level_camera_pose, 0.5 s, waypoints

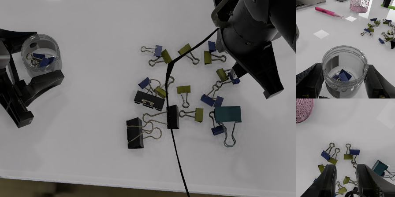R 152 790 343, -5 100 5, 45 7 -89, 25. L -109 825 348, 78 41 47, 52 -2 -85, 50. Camera 853, 5 94 33, 100 -5 0
R538698336495600505545507411025 L473706337578541547552498415050

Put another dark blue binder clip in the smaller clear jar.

R541703333500600500544500410026 L473706337578541547552498415044
